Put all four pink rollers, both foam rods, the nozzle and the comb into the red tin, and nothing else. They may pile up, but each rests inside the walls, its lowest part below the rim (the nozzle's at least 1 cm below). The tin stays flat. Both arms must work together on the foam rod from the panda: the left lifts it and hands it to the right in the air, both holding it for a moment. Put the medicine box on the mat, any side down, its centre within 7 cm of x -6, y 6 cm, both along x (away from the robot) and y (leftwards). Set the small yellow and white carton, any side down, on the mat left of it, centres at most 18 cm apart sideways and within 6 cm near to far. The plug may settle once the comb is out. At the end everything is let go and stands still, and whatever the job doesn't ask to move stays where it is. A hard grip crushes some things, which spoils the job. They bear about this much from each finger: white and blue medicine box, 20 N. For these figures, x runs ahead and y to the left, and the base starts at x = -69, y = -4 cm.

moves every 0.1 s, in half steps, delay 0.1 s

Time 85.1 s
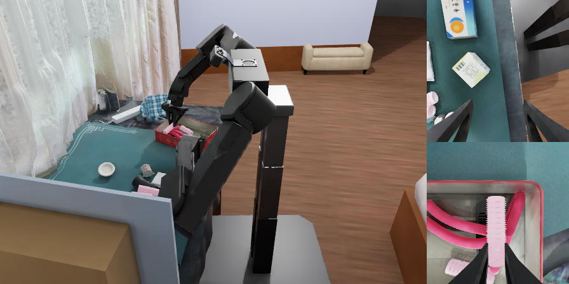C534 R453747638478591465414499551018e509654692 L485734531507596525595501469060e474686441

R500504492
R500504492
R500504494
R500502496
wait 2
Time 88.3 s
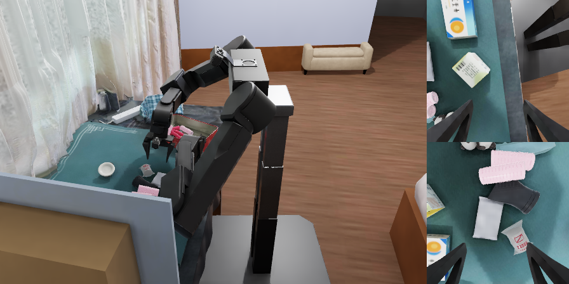C534 R445736551485595472401486505072e459690645 L485734531507596525595501469060e474686441

R469516410506488510500e443474404
R466526458506494508500
R472530478
R480524498
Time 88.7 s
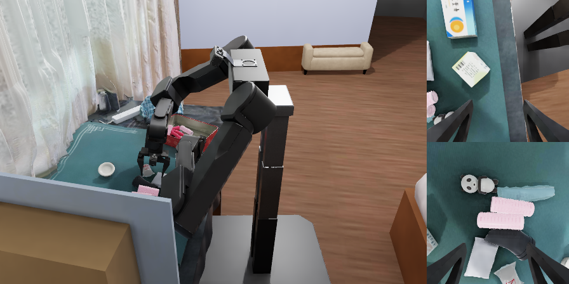C534 R441741537483595473402482498072e451689629 L486734531507596525595501470060e474686440

R486516498e488486490
R494504496e488482492
R494498500
R486486500
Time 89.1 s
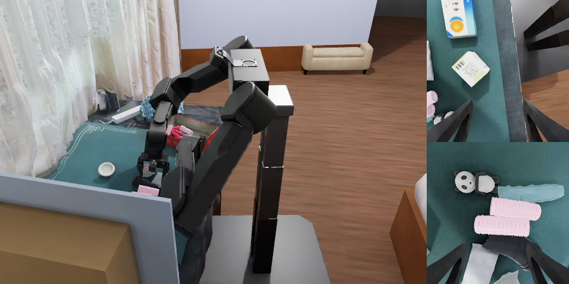C534 R442745537484595474402483498072e450689628 L486734531507596525595501470060e475686440

R486486500
R488486500
R488488500
R490490500
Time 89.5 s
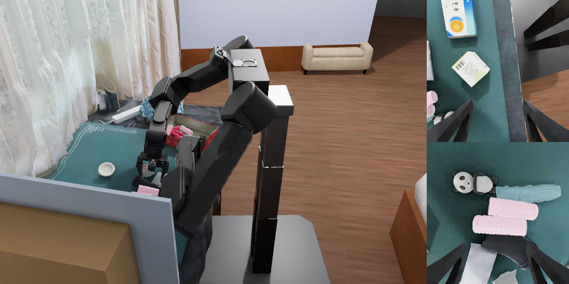C534 R440744537483595474402482498072e449688628 L486734531507596525595501470060e475686440

R496496500
hold
hold
R500502496500502500527
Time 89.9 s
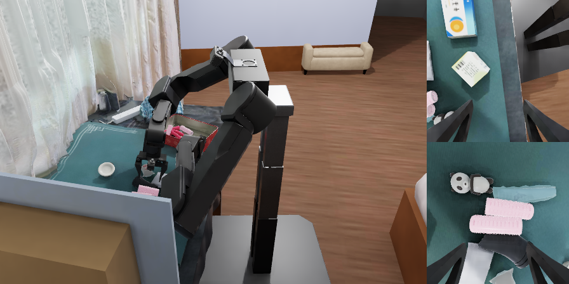C534 R440743537482595474402481498072e449688627 L486734531507596525595501470060e475686440

R502504490500502500527
R502520486500500500516
R500534484
R498536494
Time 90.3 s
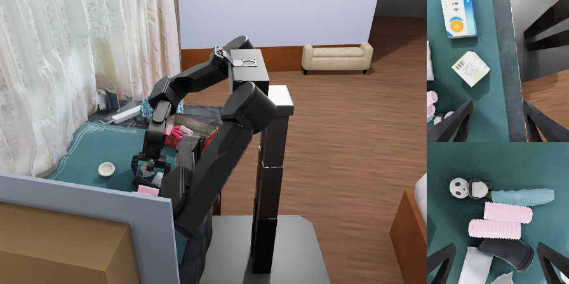C534 R439745534481594473402480499097e449688626 L486734531507596525595501470060e475686440

R500534496e498504486
R506532496e500506488
R506530496
R502522494
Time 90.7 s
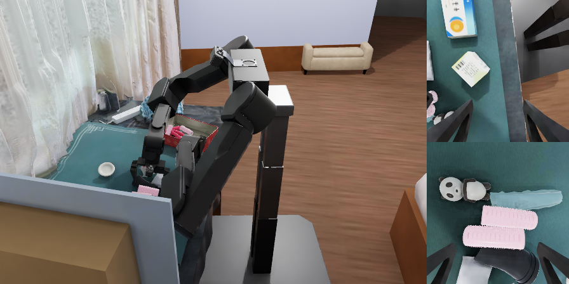C534 R438749534482595473402481499097e448688624 L486734531507596525595501470060e475686440

R502522496
R504524494
R508528494
R510524496
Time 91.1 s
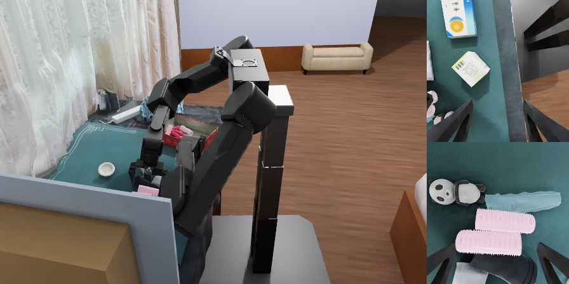C534 R436751533480594473402480499097e448688623 L486734531507596525595501470060e475686440

R512520498
R512516500
R512514500
R514514498
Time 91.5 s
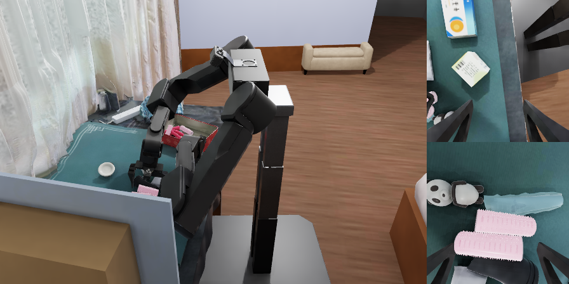C534 R436752533481595474402480499097e448689622 L486734531507596525595501470060e475686440

R514514498
R512510498
R506506500
hold
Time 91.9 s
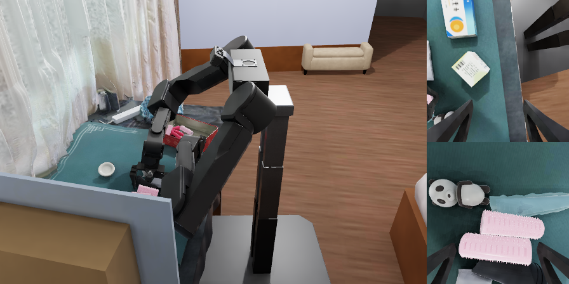C534 R438753533482595474402481499097e449690622 L486734531507596525595501470060e475686440

hold
R500502500502500500460
R500502500500500500460
R500500500500500500460
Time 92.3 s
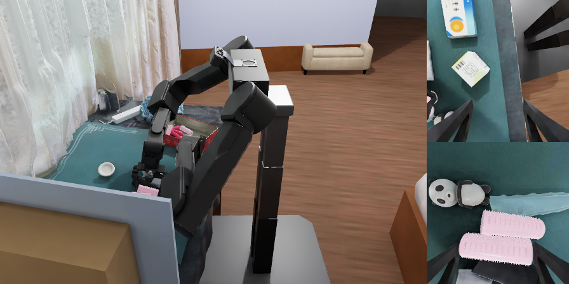C534 R438754533482595474402481499073e449690622 L486734531507596525595501470060e475686440

R500500500500500500460
R500498500500500500460
R500498500500500500460
hold
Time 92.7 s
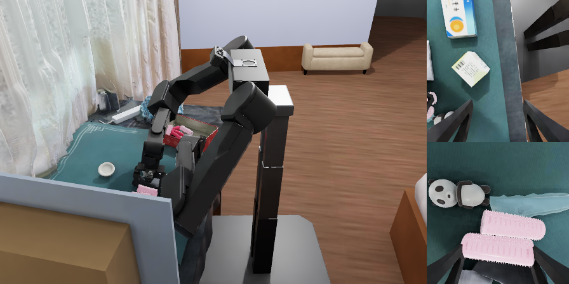C534 R438754533482595474402481499073e449690622 L486734531507596525595501470060e475686440

hold
R500480500
R500460500
R500420504
R498384508
R505384548498500504490
